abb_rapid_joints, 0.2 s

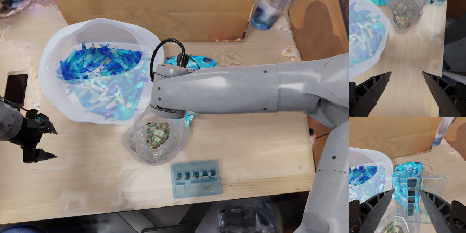R joints 6 -58 -21 -108 144 -15 -76, 492 -92 224, 59 -18 -78, -33 -95 -3, 54. L joints -49 -45 88 -105 -59 3 -38, 349 293 163, 2 -23 -97, -100 -9 1, 70. Camera 94 -31 848, 41 -4 -91, -10 -99 0
T_ROB_R: MoveAbsJ [6.2,-58.3,-21.3,-107.5,144.3,-15.4,-75.7], vmax, fine, tool0;
T_ROB_R: g_MoveTo 53.6;
T_ROB_L: MoveAbsJ [-48.7,-45.0,88.4,-104.7,-58.6,3.4,-37.6], vmax, fine, tool0;
T_ROB_L: g_MoveTo 69.8;

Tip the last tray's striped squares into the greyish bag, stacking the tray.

T_ROB_R: MoveAbsJ [6.9,-58.8,-22.1,-109.7,142.0,-15.9,-75.5], vmax, fine, tool0;
T_ROB_R: g_MoveTo 49.1;
T_ROB_L: g_MoveTo 70.4;
